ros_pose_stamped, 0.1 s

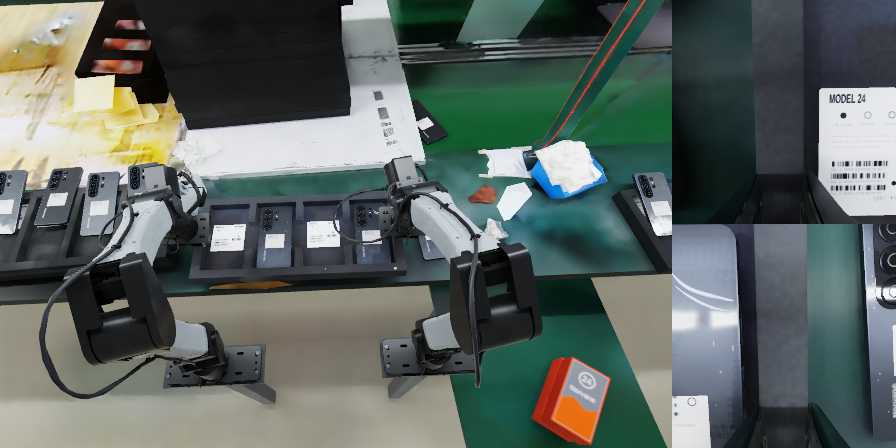R 274 -186 74, 28 0 -96, -1 -100 0, 21. L 278 279 74, 27 0 -96, -1 -100 0, 21. Camera -157 -39 880, 49 0 -87, -4 -100 -2
right_pose: {position: {x: 0.2744, y: -0.1858, z: 0.0739}, orientation: {x: -0.990, y: 0.003, z: -0.143, w: 0.002}}
right_gripper: {position: 0.0212}
left_pose: {position: {x: 0.2783, y: 0.2788, z: 0.0735}, orientation: {x: 0.991, y: -0.003, z: 0.135, w: 0.000}}
left_gripper: {position: 0.0213}

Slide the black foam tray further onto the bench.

right_pose: {position: {x: 0.2777, y: -0.1715, z: 0.0795}, orientation: {x: -0.986, y: 0.003, z: -0.165, w: -0.002}}
right_gripper: {position: 0.0002}
left_pose: {position: {x: 0.2793, y: 0.2919, z: 0.0802}, orientation: {x: 0.987, y: -0.004, z: 0.162, w: 0.000}}
left_gripper: {position: 0.0000}
